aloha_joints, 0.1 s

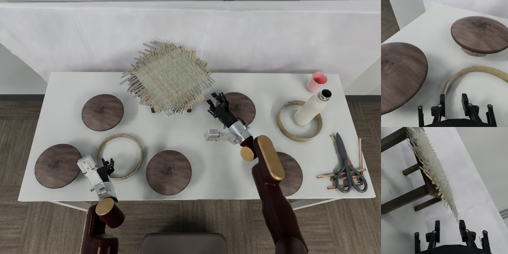R joints 30 21 -26 -63 -37 -24 2, 648 -117 145, 82 57 0, 23 -33 91, 34. L joints 20 2 3 -123 -22 33 42, 400 315 60, 74 41 -53, 49 -87 2, 29. Camera 150 -7 994, 40 -2 -91, 1 -100 3
[0.350, 0.035, 0.061, -2.139, -0.386, 0.584, 0.731, 0.45, 0.529, 0.363, -0.460, -1.093, -0.639, -0.425, 0.034, 0.52]

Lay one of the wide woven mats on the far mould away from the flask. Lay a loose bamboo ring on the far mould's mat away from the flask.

[0.315, 0.029, 0.065, -2.143, -0.439, 0.630, 0.826, 0.45, 0.617, 0.374, -0.516, -0.997, -0.768, -0.488, -0.043, 0.51]
